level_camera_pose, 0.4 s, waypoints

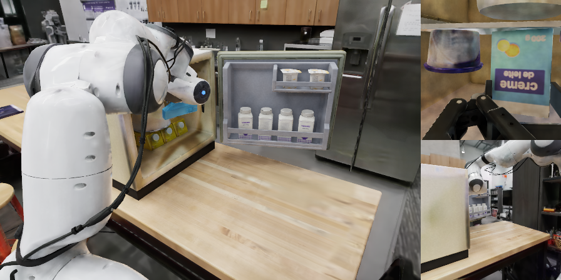R -224 275 1065, -57 13 81, -82 -1 -57, 65. Camera 622, -2 44 90, 100 4 0
R444569516443513581418499443065

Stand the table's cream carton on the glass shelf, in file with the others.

R443569516444514581418500443025
